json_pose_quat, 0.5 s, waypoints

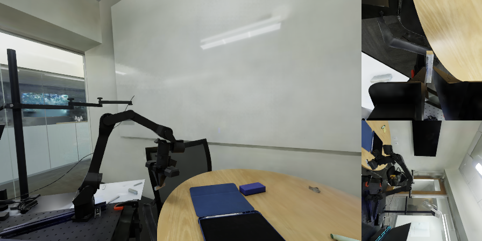R 257 153 97, -13 -13 -98, 80 -60 -2, 8. Camera 433 -491 436, -10 99 -7, 99 10 -4
{"arm": {"position": [0.257, 0.153, 0.097], "rotation": [0.030, 0.891, 0.445, -0.086], "gripper": 0.008}}

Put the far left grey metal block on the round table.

{"arm": {"position": [0.326, 0.059, 0.052], "rotation": [0.011, 0.983, 0.153, -0.101], "gripper": 0.000}}
